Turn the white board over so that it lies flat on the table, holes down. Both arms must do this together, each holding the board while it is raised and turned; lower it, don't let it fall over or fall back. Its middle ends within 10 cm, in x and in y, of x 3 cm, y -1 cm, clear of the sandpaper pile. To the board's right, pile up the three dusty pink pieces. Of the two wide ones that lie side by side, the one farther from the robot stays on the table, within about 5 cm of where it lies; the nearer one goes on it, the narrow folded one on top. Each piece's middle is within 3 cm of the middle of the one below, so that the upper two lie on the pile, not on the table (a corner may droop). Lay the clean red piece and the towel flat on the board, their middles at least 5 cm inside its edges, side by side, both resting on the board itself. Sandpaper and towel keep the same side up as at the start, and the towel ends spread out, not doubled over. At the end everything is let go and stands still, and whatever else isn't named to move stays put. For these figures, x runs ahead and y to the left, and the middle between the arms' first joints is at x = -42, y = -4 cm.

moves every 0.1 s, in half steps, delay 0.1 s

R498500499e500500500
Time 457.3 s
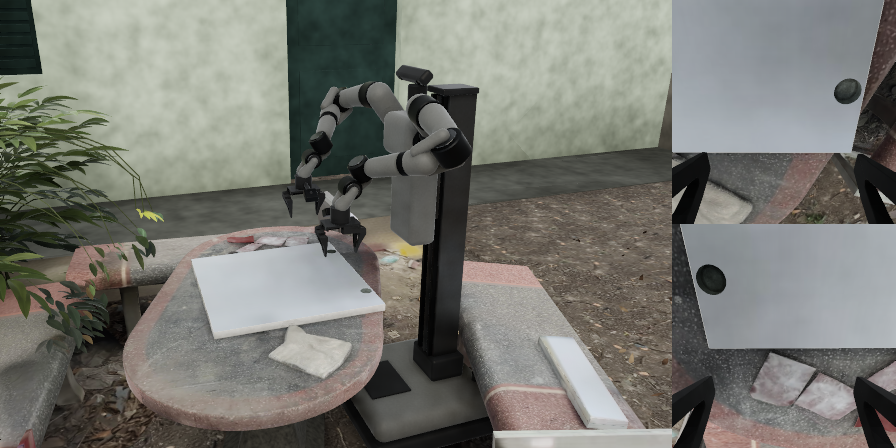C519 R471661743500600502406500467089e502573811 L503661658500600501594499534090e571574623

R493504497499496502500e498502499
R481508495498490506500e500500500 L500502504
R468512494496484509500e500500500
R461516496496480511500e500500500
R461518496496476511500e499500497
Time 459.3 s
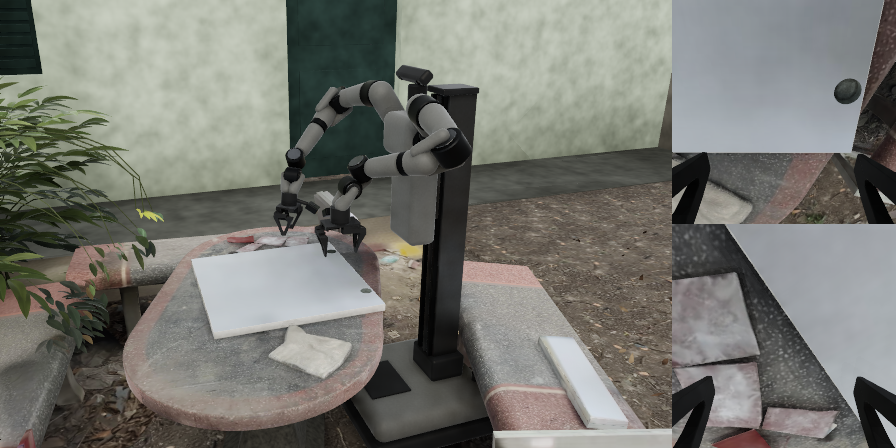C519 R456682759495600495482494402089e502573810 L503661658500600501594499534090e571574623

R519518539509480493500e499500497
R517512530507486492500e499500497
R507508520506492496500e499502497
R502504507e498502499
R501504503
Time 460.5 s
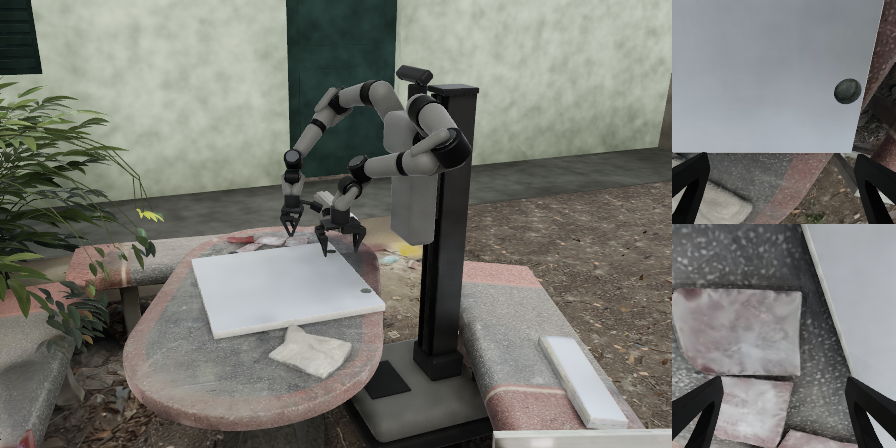C519 R460688764500600499494499400058e500576809 L503661658500600501594499534090e571574623

R516564487503498499468
R514550490501500498480
R510530495
R499516504
R496512505
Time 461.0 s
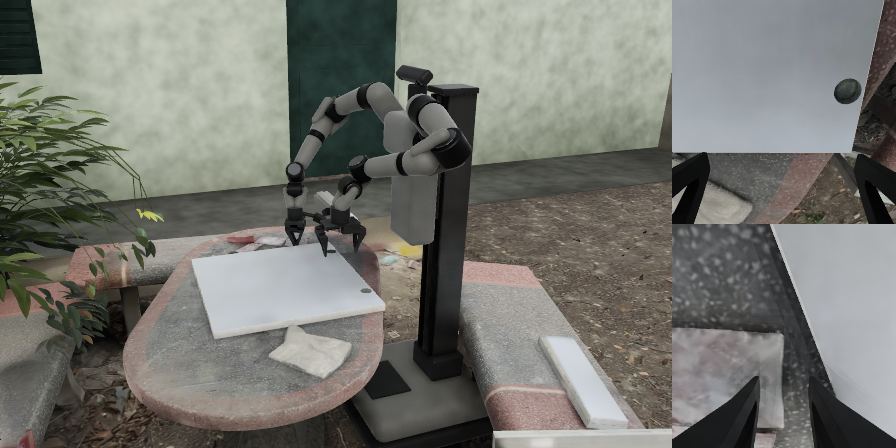C519 R462696762501600499495499400031e498581807 L503661658500600501594499534090e571574623

R499510504501502503470
R497506501501502503470
R500504500500500500483
R501502503500500500493
R501504503500500500493
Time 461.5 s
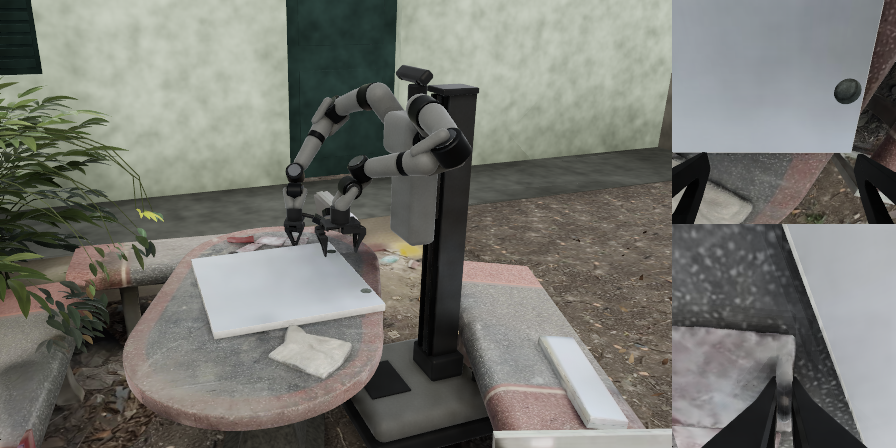C519 R461697762500600500494500400008e498581807 L503661658500600501594499534090e571574623

R501504503500500500493
R501488503
R501474503
R503440499
R500412500
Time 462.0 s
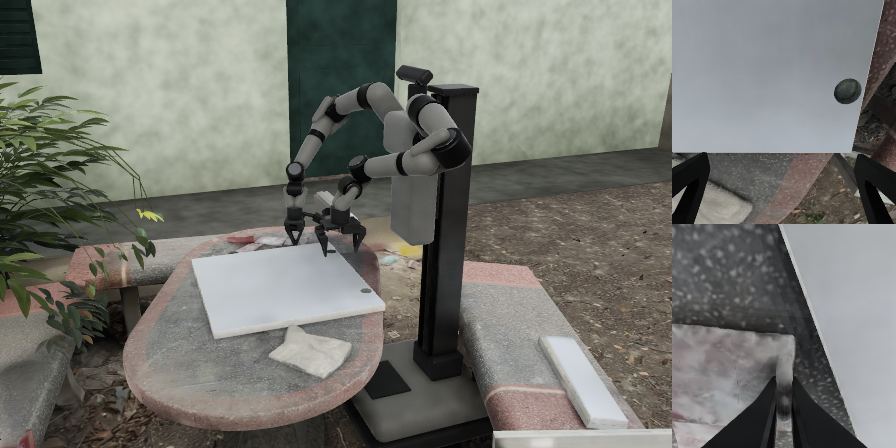C519 R462693762500600499495499400008e500578808 L503661658500600501594499534090e571574623

R496396500
R497396503
R500418504
R501440503
R502470501
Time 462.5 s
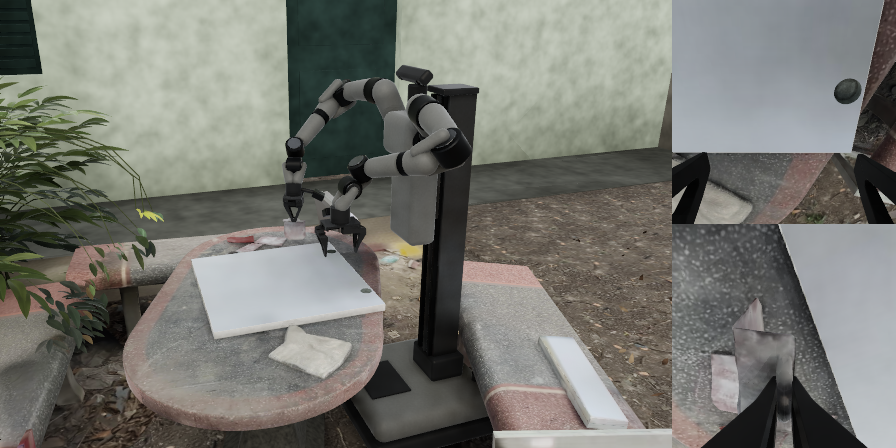C519 R461671762500600499495499400008e506566811 L503661658500600501594499534090e571574623

R503488497
R503496499
R503496499
R505496498
R503496499
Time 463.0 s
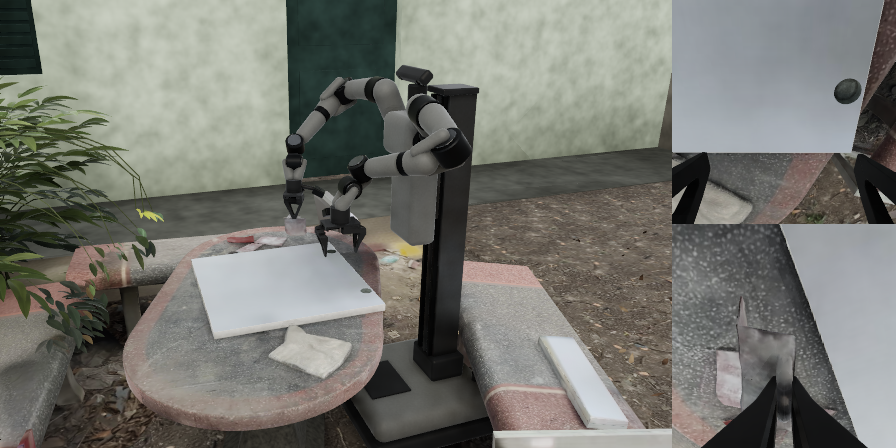C519 R461670762500600499495499400008e507565812 L503661658500600501594499534090e571574623

R503496499
hold
hold
hold
hold
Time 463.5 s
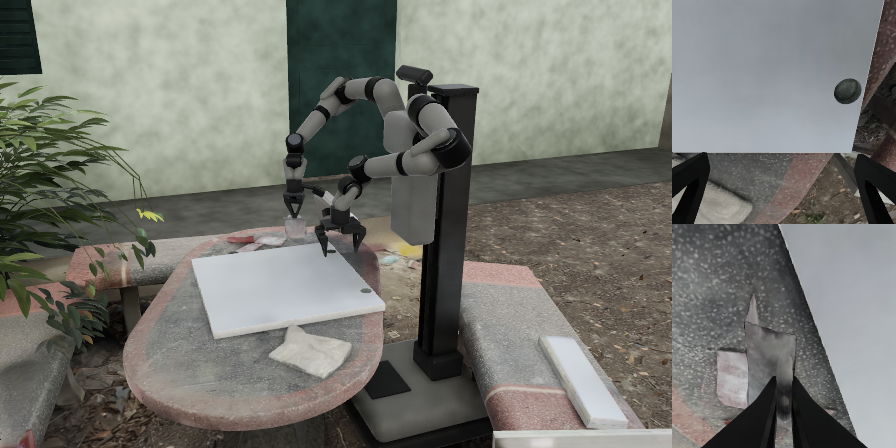C519 R461670762500600499495499400008e507565812 L503661658500600501594499534090e571574623

hold
hold
hold
hold
hold
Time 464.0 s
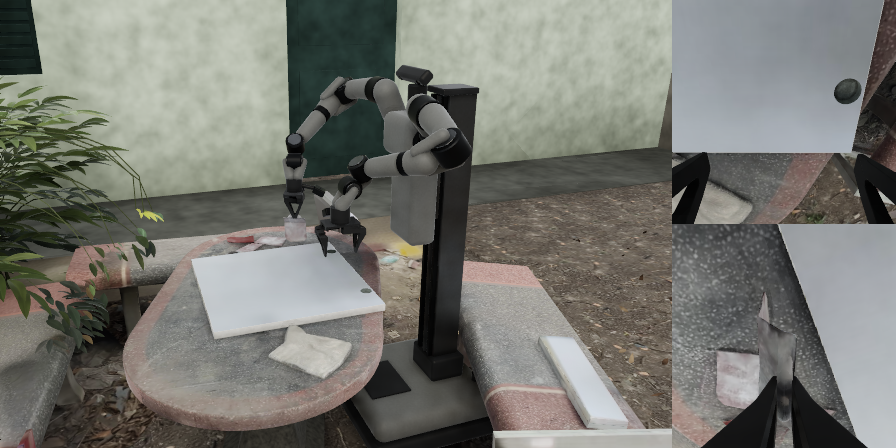C519 R462670762500600499495499400008e507565812 L503661658500600501594499534090e571574623

hold
hold
hold
hold
hold
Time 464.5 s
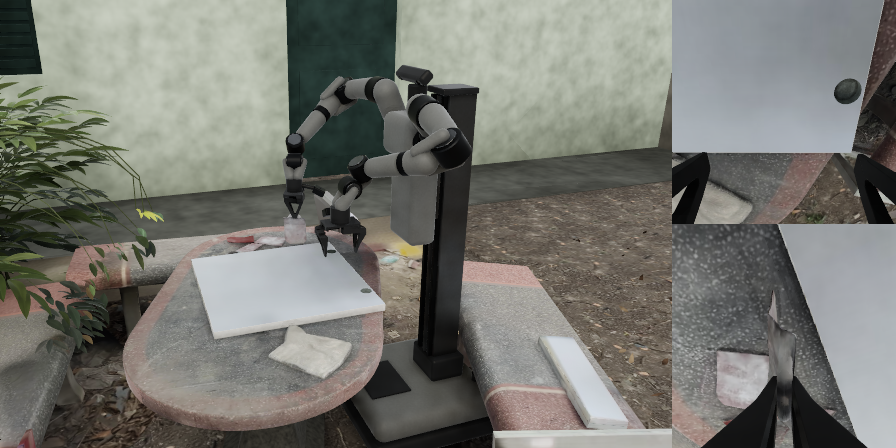C519 R461670762500600499495499400008e507565812 L503661658500600501594499534090e571574623

hold
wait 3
R500500504500514500493
R502500507500526500493
R501500515502536501493
R503500516502540501493
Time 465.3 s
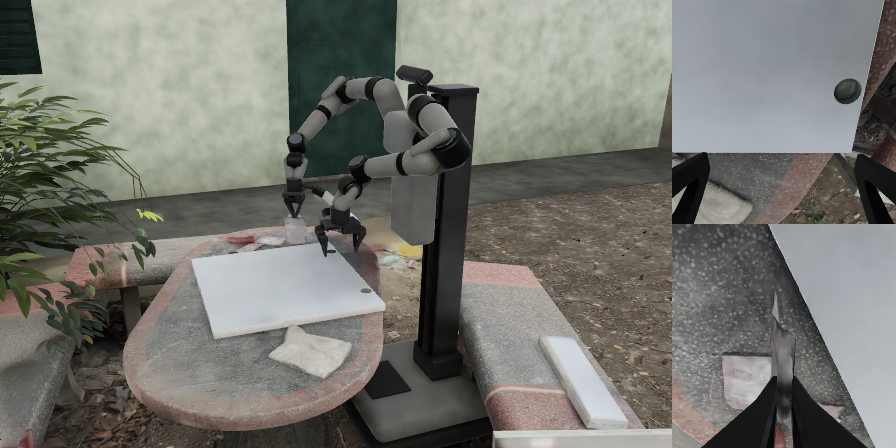C519 R462670763500600499480499402008e509564813 L503661658500600501594499534090e571574623

R500498517502540501493
R500500517500540500493
R500500517500542500493
R500502517502542501493
R500502517502540501493
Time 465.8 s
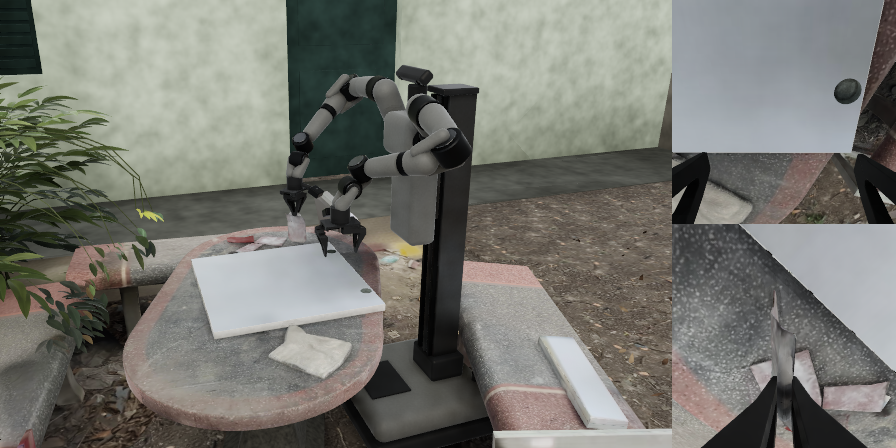C519 R462669767500600499443499418008e512562815 L503661658500600501594499534090e571574623

R498502516500540500493
R497502518500540500493
R496504518502540501493
R494506515502540501493
R494506515500540500493
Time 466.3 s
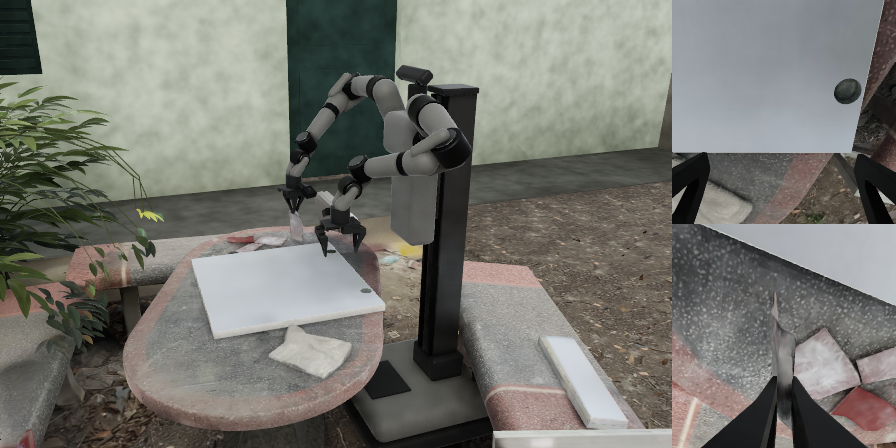C519 R460669770500600500418500443008e513562816 L503661658500600501594499534090e571574623

R491506514500540500493
R486506514499542502493
R481506512499540502493
R482508514501540503493
R474512512501540503493
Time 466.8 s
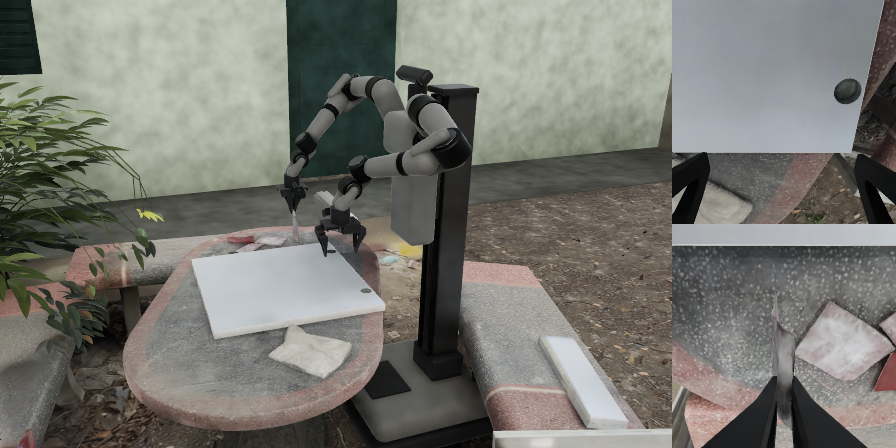C519 R457670774500600499403500476008e511564815 L503661658500600501594499534090e571574623

R470516512502540501493
R462522509502540501493
R459528506502540501493
R450538507502536501493
R445546509500530500493
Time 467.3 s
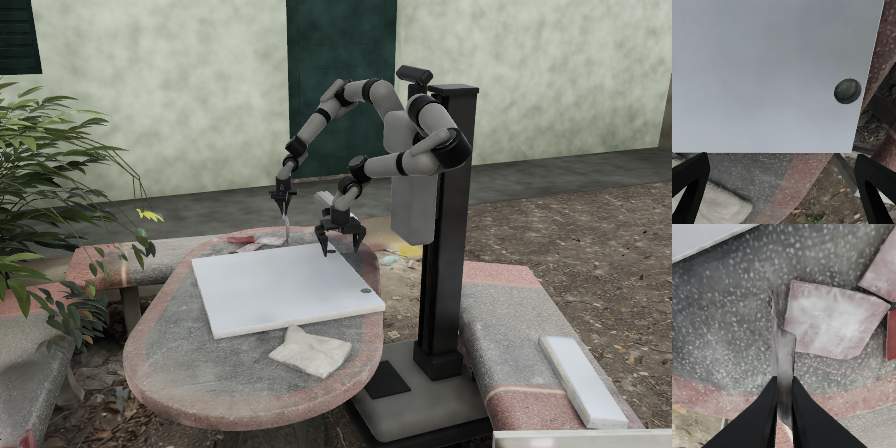C519 R446675776499600499400499510008e504570812 L503661658500600501594499534090e571574623

R455544511500522500493
R459546512502514501493
R453550512502508501493
R451550511
R452552508
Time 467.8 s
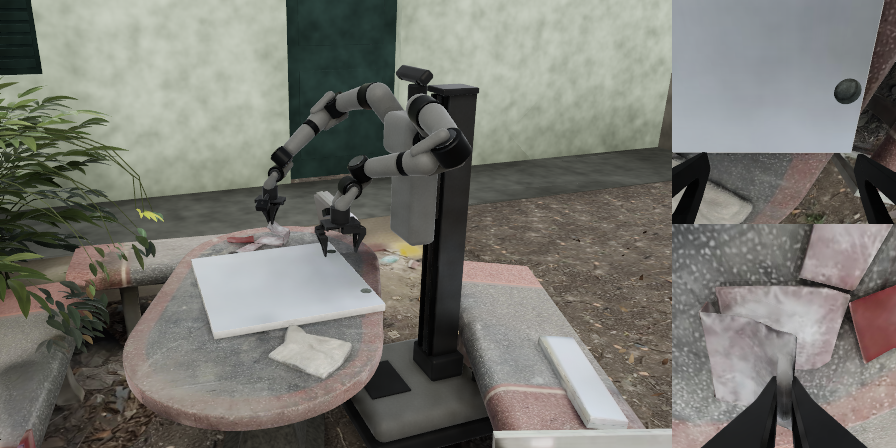C519 R435684779498600499402499520008e497579808 L503661658500600501594499534090e571574623

R452554508
R466540504
R482532502
R482528502
R485520505502500501523
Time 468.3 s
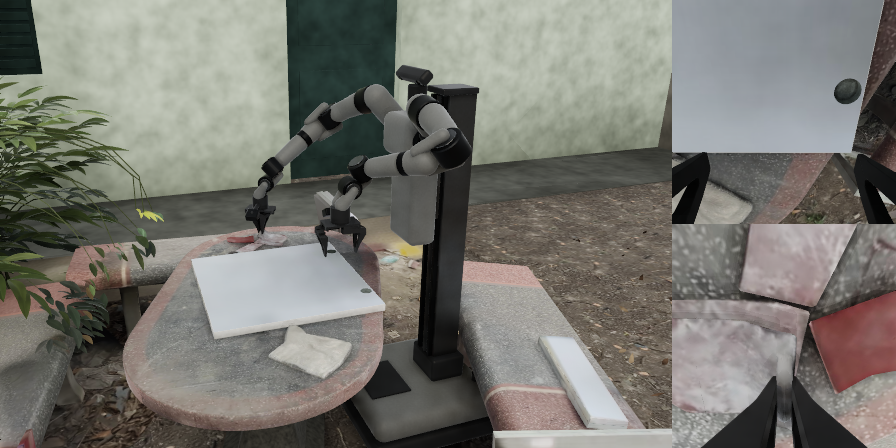C519 R427693780499600499402499520008e493587803 L503661658500600501594499534090e571574623

R497510503503500499523
R499504502503500499518
R498502506
R498504506
R497504507
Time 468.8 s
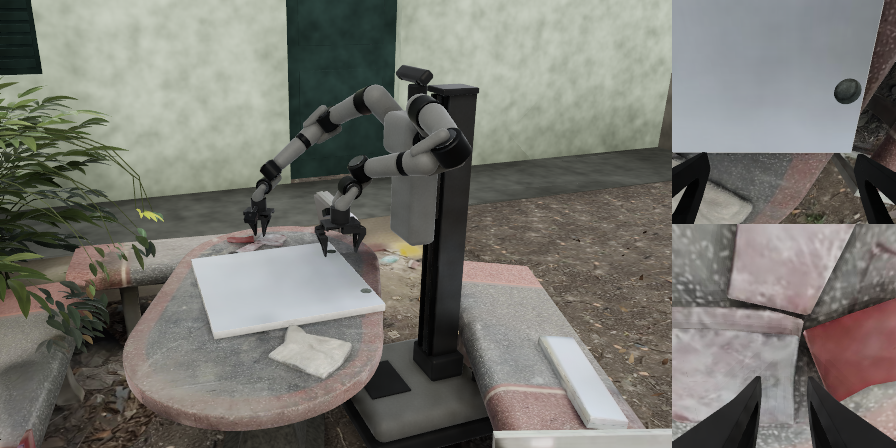C519 R427694779499600499402500519029e492589802 L503661658500600501594499534090e571574623

R499502504
R499486502
R499472502
R501456498499498502521
R499446502499500502521
